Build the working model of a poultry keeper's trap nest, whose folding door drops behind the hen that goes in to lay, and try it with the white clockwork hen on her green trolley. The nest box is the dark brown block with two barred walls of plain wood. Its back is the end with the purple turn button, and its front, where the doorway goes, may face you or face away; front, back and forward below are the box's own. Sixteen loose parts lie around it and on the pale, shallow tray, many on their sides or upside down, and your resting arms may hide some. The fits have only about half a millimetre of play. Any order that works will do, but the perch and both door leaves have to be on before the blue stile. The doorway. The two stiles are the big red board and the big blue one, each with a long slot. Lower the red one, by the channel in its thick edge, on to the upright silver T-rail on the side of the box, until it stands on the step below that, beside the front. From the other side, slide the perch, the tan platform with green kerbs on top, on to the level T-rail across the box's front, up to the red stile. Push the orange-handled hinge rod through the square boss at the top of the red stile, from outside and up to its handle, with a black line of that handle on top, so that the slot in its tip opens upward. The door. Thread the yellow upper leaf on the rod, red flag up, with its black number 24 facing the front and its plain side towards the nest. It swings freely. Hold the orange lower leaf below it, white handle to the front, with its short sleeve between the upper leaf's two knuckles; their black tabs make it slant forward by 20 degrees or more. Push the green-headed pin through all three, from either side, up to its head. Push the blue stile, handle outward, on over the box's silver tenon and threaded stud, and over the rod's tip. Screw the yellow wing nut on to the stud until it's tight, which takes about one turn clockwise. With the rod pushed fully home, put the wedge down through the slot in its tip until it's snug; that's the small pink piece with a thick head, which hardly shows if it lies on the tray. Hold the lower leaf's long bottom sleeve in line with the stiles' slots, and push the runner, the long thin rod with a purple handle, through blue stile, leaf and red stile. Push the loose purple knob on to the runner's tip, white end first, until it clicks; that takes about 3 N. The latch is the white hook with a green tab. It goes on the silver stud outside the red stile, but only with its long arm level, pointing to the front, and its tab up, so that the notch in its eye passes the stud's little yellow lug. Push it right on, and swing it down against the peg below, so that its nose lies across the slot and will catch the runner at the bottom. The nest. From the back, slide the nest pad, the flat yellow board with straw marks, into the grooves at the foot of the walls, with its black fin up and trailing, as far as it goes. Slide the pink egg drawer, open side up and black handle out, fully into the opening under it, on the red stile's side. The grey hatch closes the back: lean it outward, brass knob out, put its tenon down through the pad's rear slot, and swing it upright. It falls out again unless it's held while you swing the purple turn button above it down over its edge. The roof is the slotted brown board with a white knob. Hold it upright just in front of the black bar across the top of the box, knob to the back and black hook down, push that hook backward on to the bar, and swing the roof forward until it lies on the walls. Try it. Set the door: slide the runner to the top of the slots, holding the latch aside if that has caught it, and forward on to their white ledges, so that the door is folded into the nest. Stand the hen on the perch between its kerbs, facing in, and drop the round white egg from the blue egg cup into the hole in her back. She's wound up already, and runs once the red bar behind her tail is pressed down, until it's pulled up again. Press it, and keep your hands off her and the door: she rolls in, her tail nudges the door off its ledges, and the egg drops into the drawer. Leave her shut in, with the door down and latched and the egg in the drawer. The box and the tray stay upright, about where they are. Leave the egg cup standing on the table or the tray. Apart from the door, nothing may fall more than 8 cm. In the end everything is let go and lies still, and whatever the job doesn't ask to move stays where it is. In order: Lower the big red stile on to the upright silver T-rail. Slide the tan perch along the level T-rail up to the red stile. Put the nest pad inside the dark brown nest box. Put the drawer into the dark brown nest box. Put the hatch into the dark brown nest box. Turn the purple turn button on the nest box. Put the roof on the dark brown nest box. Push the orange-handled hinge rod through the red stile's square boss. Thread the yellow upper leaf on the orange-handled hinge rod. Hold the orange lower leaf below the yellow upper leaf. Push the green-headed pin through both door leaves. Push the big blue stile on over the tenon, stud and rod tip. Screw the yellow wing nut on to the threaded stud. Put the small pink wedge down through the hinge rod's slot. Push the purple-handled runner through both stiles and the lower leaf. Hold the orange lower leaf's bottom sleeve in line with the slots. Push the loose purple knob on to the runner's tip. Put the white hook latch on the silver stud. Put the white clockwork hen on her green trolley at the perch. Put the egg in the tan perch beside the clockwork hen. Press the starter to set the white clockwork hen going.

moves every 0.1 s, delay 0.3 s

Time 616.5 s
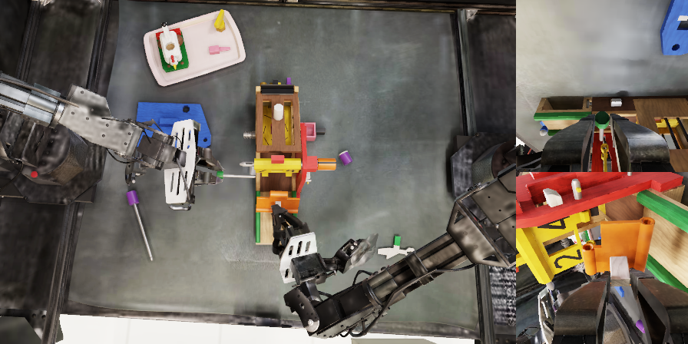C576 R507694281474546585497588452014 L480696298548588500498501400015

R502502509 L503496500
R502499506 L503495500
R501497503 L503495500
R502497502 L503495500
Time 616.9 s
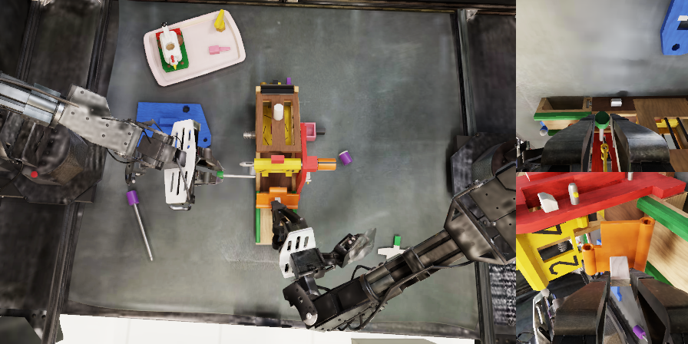C576 R507696283474546585499588452014 L480696298548588500498501400015

R502496501 L503495500
R502496502 L503495500
R502496502 L503495500
R502496501 L503495500
R502496502 L503495500
R501495502 L503495500
R501496501 L503495500
R501496501 L503495500
R501496501 L503495500
R501495501 L503495500
R501496502 L503495500
R501496502 L503495500
R501495502 L503495500
R501496502 L503495500
R501496502 L503495500
R502496501 L503496500
R501496501 L503495500
R501496500 L503496500
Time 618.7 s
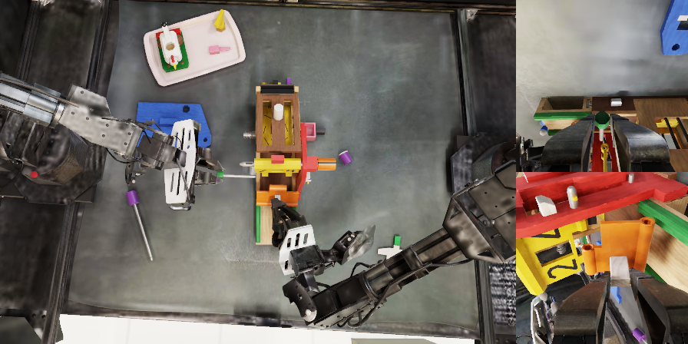C576 R507696284474545585499588453014 L480696298548588500498501400015

R500495499 L503496500
R500495499 L503496500
R500495499 L503495500
R500495500 L503495500
R500495499 L502496500
R500495499 L502496500
R499500501 L502496500
R499503503 L502496500
R499506503500500499490 L501497501
R499506503 L501497501
R499505504 L501498501
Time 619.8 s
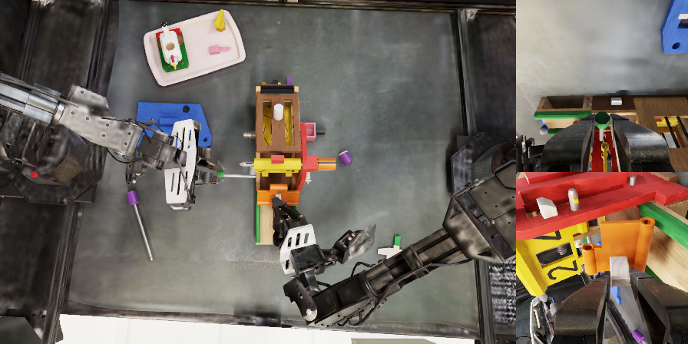C576 R508697284474545586500589453014 L481696298549587500498501400015

R500504506 L501498501
R500503508 L501498500
R500502508 L501498501
R500500504 L501498501
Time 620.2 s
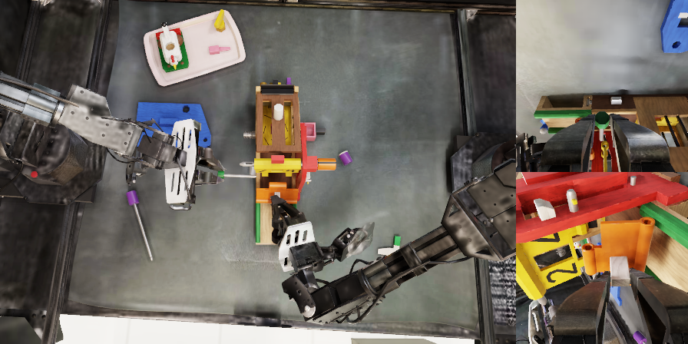C576 R507697286475545586500588453014 L481696298549587500498501400015

R500500503 L501498501
L501498500
L501498500
L501498500
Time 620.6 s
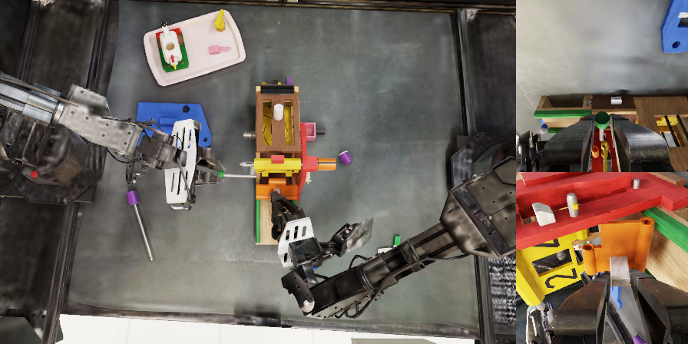C576 R507698287475545586500589454014 L481696298549587500498501400015

L501498501
L501498500
L501498500
L501498500
L501498500
L501498500
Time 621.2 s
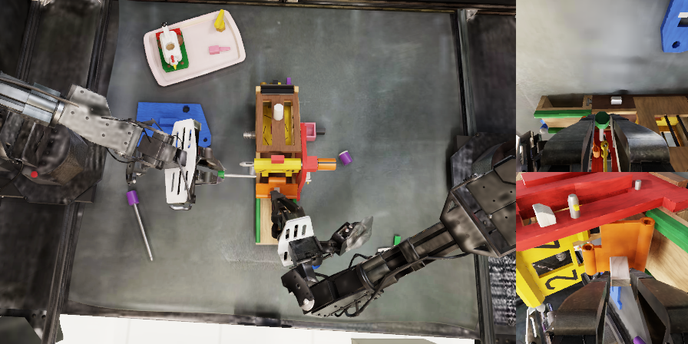C576 R507698288475545586500589454014 L481695298549587500498501400015

hold
L501498500
hold
hold
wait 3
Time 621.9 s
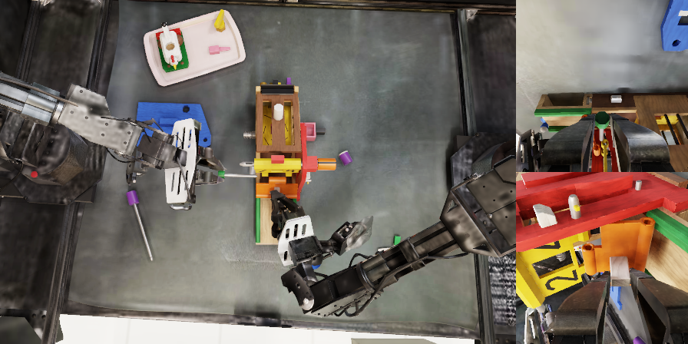C576 R507698288475545586501589454014 L481695298549587500498501400015

R500500501
R500501502
R500501503
R500501504
R500501504
R500501506
R500501507
R500501507
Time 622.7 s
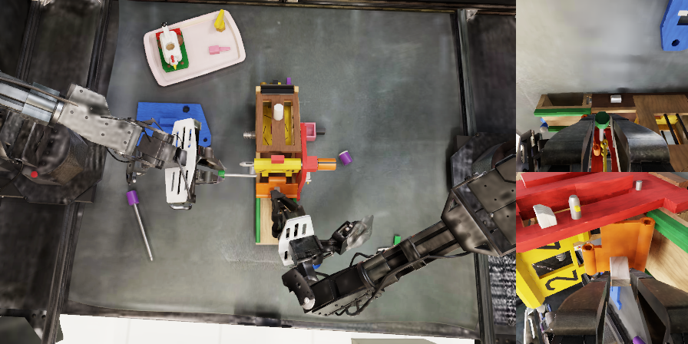C576 R507698288474545585501588453014 L481695298549587500498501400015

R499501507
R500501507
R500501507
R500502506
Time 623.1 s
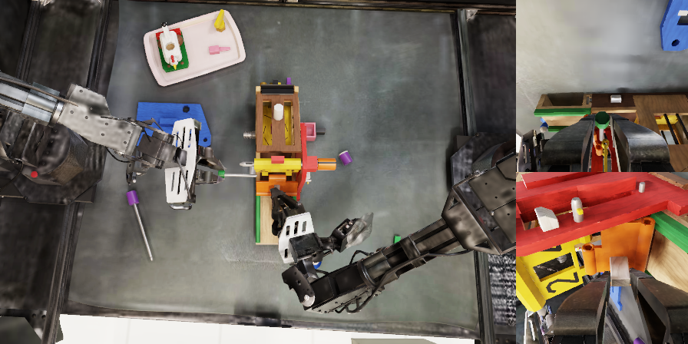C576 R507698289474545585501588453014 L481695298549587500498501400015

R500501505
R500502503
R500501503
R500501502
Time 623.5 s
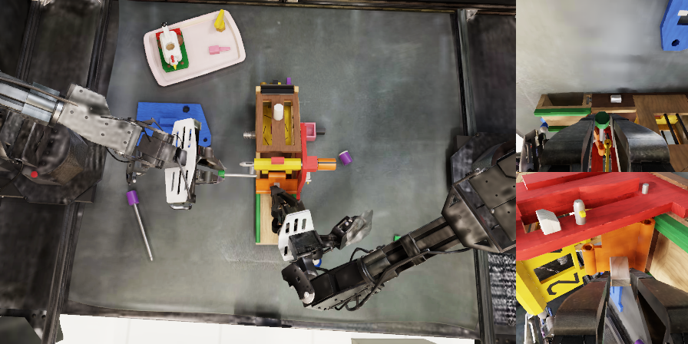C576 R507698290474545585501588453014 L481695298549587500498501400015

R500501503
R500502502
hold
hold
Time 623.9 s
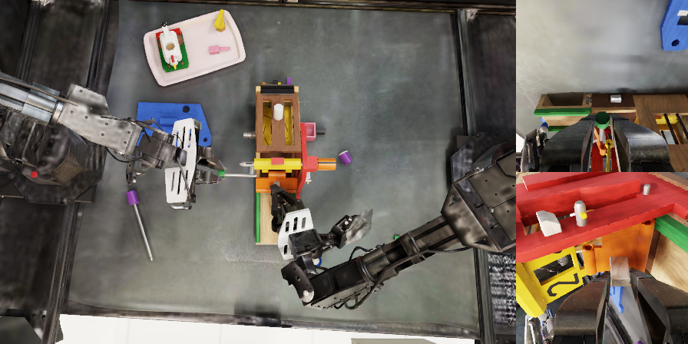C576 R507698291475545585501588453014 L481695298549587500498501400015

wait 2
R499501501
hold
R499501501
R498501500
hold
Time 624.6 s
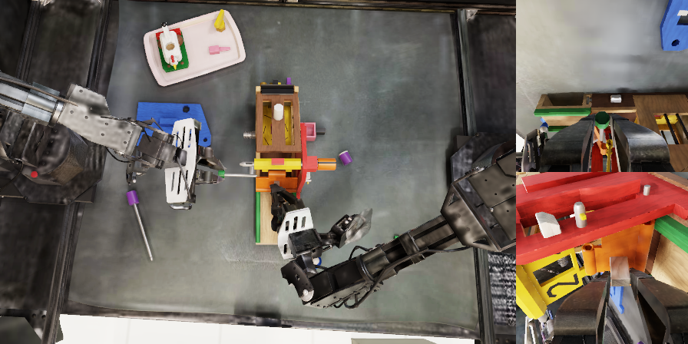C576 R507698291475545586501588453014 L481695298549587500498501400015

hold
R498501500
R498501500
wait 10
R501500500
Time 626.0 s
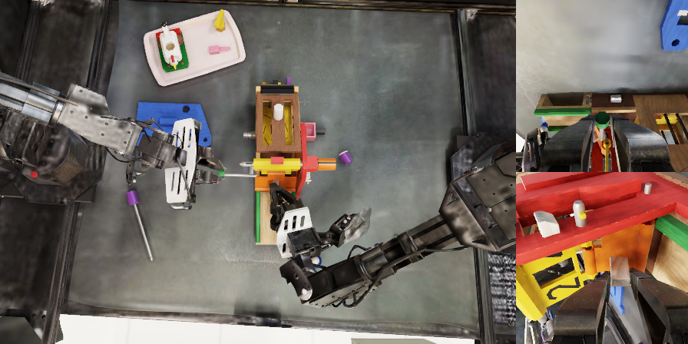C576 R507698291475545586500589454014 L481695298549587500498501400015

hold
hold
R502500499
hold
R501501498
R501500498
R501500498
R501500498
R501500498
R502500498
hold
R501500498
R501501498
R501500498
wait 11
L500500501501498499490
R500501501 L500500500501497498490
R500500501 L501501501
L502501500
L502503501
L504503502
L504503502
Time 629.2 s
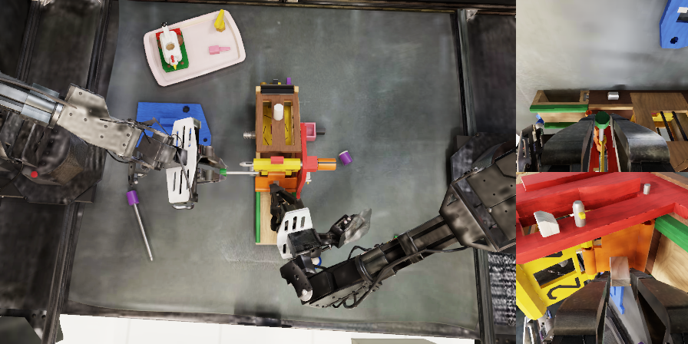C576 R507698291475545586500589454014 L482694299551586502501502400015

L502502502
R500500502
hold
R500500502
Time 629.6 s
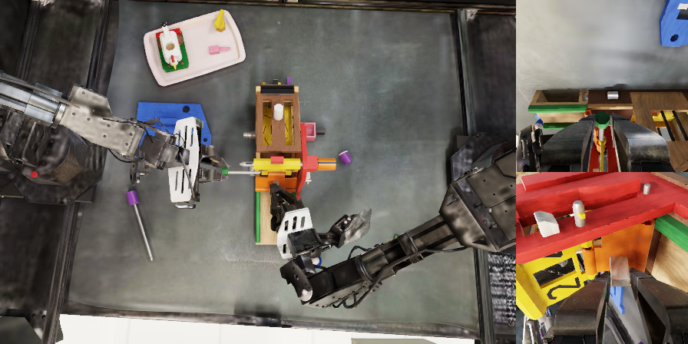C576 R507698291475545586500589454014 L483695299551586502501502400015

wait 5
L502500501
L503500500
L504500500
L503500500501500500490
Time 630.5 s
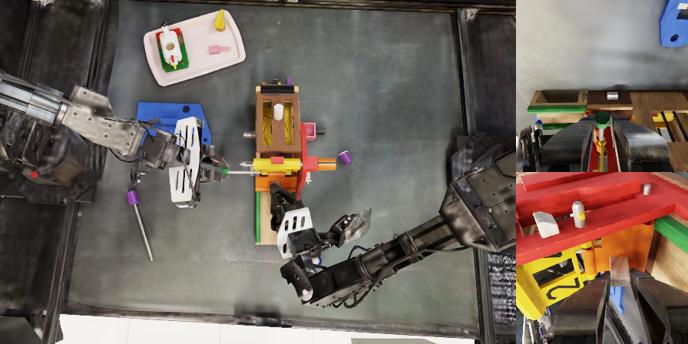C576 R507698291475545586501589454014 L483695299551586502501502400015

L504499500
L503499500
L503499499
L503500499
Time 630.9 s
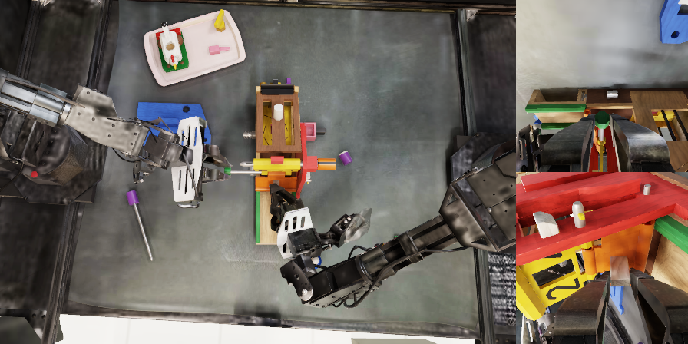C576 R507698291475545586501589454014 L484695299551586503501503400015

L504499499
L504499499
L503500499
L504500500
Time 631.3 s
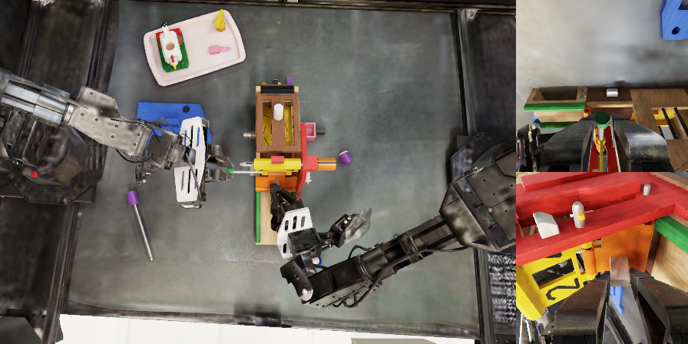C576 R507698291475545586501589454014 L486695299551586503501503400015

L504499500
L504499500
L504499500
L504499500
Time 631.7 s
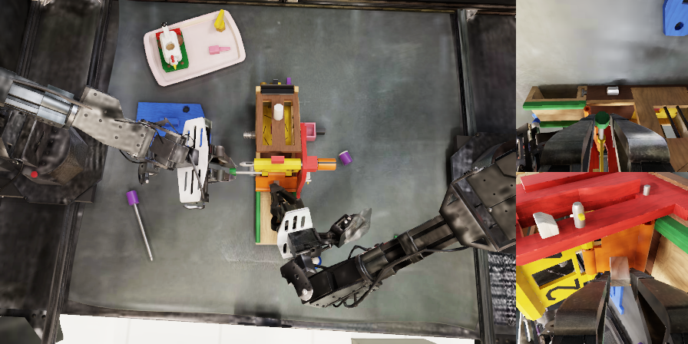C576 R507698291475545586501589454014 L487695299551586503501503400015

L504499501
L504500501
L503500501
L504500500
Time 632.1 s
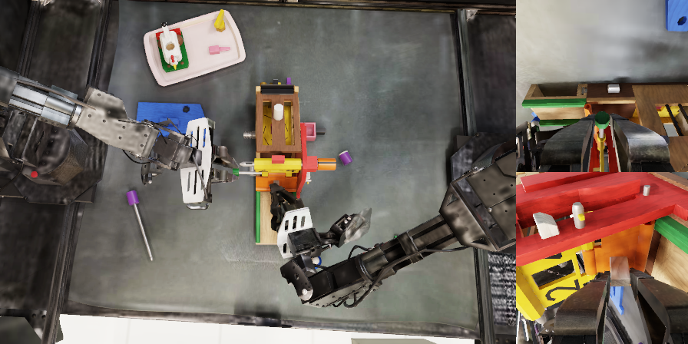C576 R507698291475545586501589453014 L488695299551586503501503400015

L502500501
hold
hold
hold
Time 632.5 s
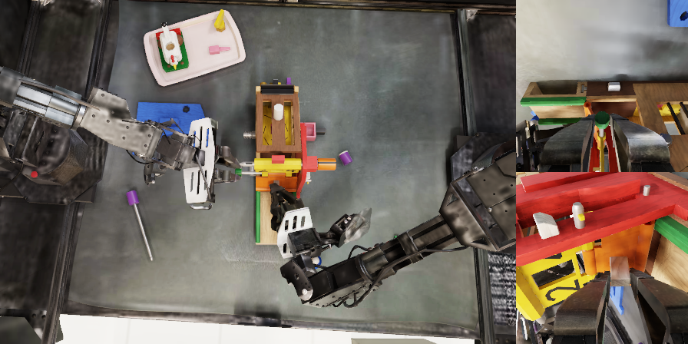C576 R507698291475545586501589453014 L490695299551586503501503400015

L502500501501500500506
L504500501
L505500500
L505500500
L506499500
L506499500
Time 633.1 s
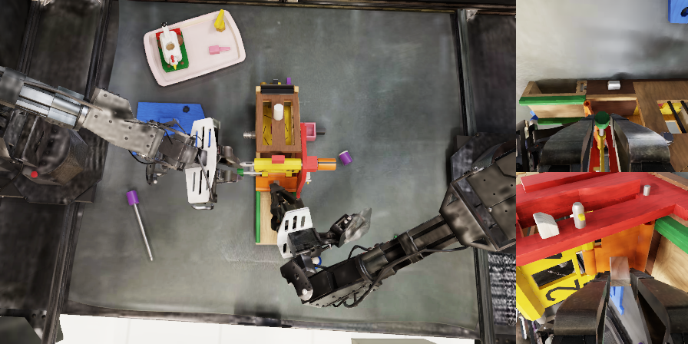C576 R507698291475545586501589454014 L491695299551586503500504400015

L506500501
L506499500
L505500500
L506499500
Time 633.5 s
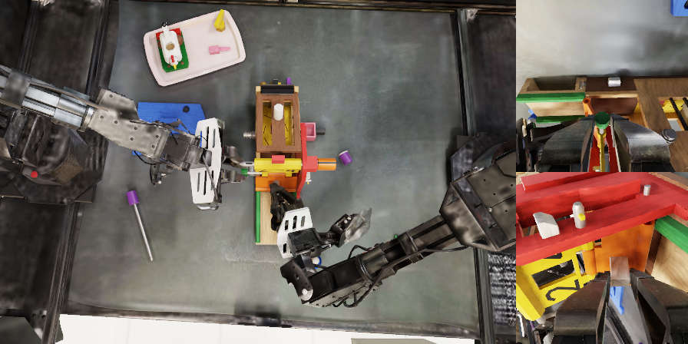C576 R507698291475545586501589454014 L493695299551586504500504400015

L505500501
L504499501
L503500500
L504499500
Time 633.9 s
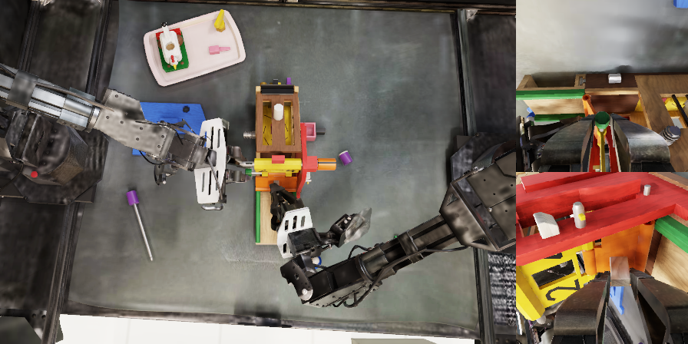C576 R507698291475545586501589454014 L495695299551586504500504400015

L504499500
L504499501
L503500501
L504499500
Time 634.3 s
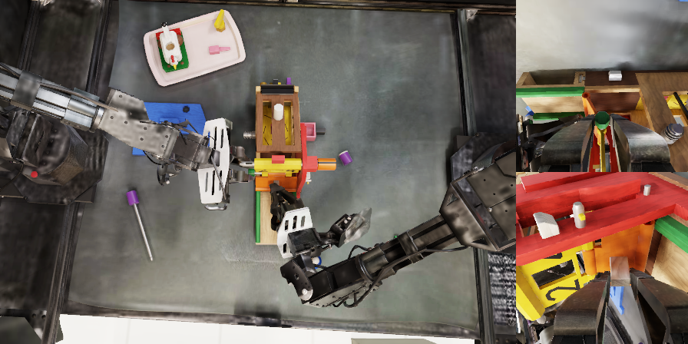C576 R507698291475545586501589454014 L496695299551586504500504400015

L504500501
L504500500
L503500501
L504499501
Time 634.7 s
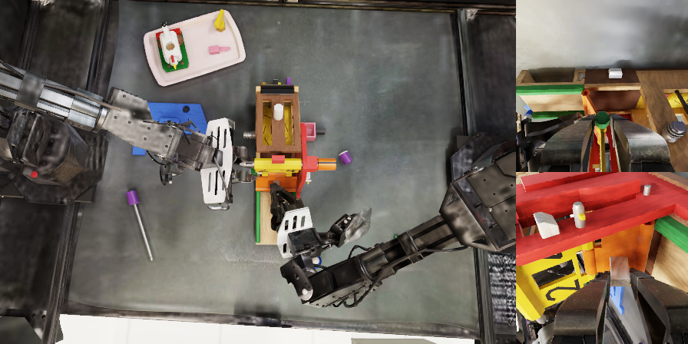C576 R507698291475545586501589454014 L497695299551586504500504400015

L504499501
L504500500
L504499500
L504499500
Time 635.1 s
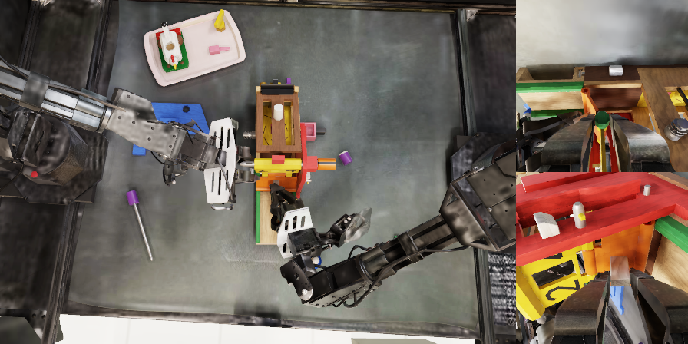C576 R507698291475545586501589454014 L499695299551586504500504400015

L503499501
L500500500
L500500500
hold
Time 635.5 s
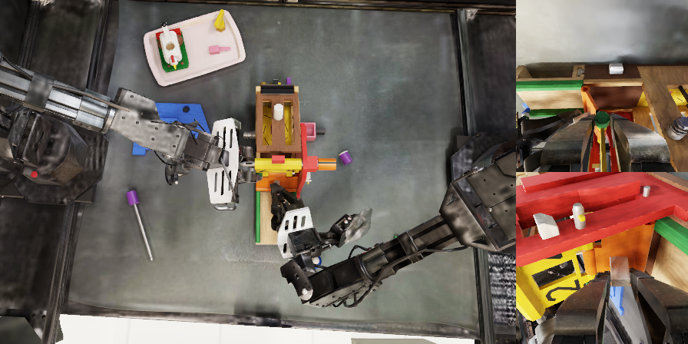C576 R507698291475545586501588453014 L500695299550586504501504400015

hold
R499499500500500501528 L500499500500500500517
R499500500500500500528 L500500501500500500517
R501501500500500500522 L500499500500500500511
R502503500499501500505
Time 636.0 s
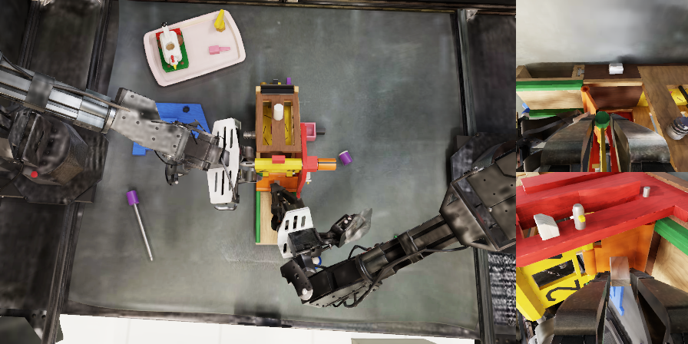C576 R507698291475545586501589454019 L500695299550586504501504400020

R502503500
R503504500 L500499498
R503504500
R506499491 L494489499
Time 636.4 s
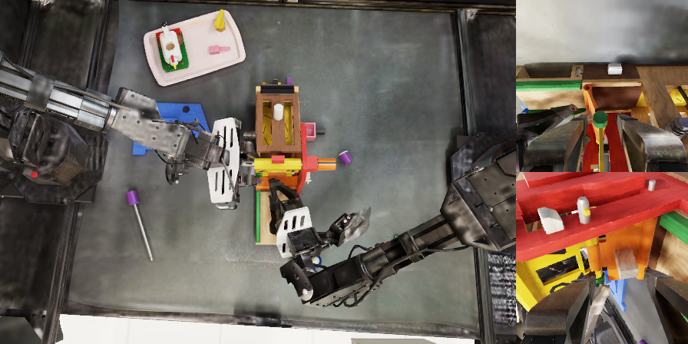C576 R506697291474544586500589454041 L500695299550587504501504400031

R508493481 L488479498
R507481477498498501500 L476474500
R503471474497494503500 L467474500
R502478484497496502500 L473486499
R502477491497494502500 L473493501499500501500
R502472495497492503500 L469498503499498502500
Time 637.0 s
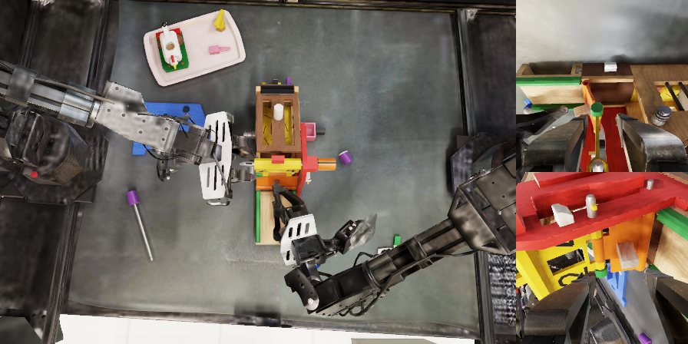C576 R508691286471545584499588453041 L494688300550586505502504400031

R501467494496490504500 L467498504499497502500
R503465494496489505500 L474500505497494502500
R504464494497488505500 L481503505496492503500
R504465495497488505500 L485505506496490503500
